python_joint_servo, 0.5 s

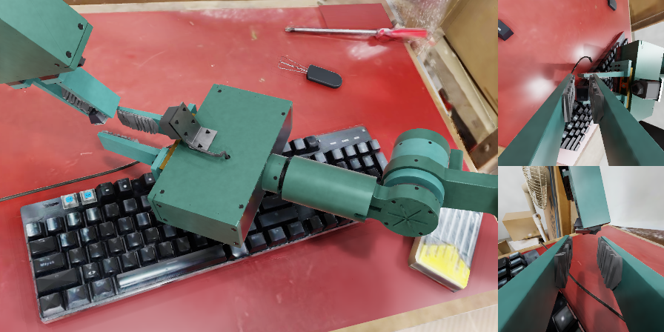R joints -64 96 38 -42 30 -11 -10, 444 131 77, 56 78 -28, 81 -58 -1, 27. L joints 41 85 -71 -51 -59 86 2, 466 151 99, -14 -66 -74, -44 -63 64, 17. Camera 169 145 509, 43 -28 -86, -23 -95 19
right.servo_j([-1.117, 1.670, 0.664, -0.736, 0.528, -0.186, -0.170])
right.gripper.move(0.027)
left.servo_j([0.720, 1.476, -1.243, -0.891, -1.036, 1.495, 0.035])
left.gripper.move(0.017)

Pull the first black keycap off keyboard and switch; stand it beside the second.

right.servo_j([-1.098, 1.678, 0.648, -0.710, 0.523, -0.190, -0.155])
left.servo_j([0.725, 1.489, -1.235, -0.886, -1.023, 1.483, 0.026])
left.gripper.move(0.004)
